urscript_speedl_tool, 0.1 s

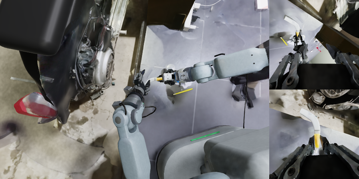R 143 1003 248, -59 80 10, -14 -22 97, 20. L 58 824 220, 33 61 72, -41 -60 69, 64. Camera 1284, 0 98 18, 100 0 0

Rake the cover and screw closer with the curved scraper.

speedl(in_tool([0.013, 0.082, -0.072, -0.41, 0.51, -0.08]), a=5) # right
rq_move(255) # right
speedl(in_tool([-0.008, 0.018, 0.012, 0.11, -0.03, -0.59]), a=5) # left
rq_move(95) # left
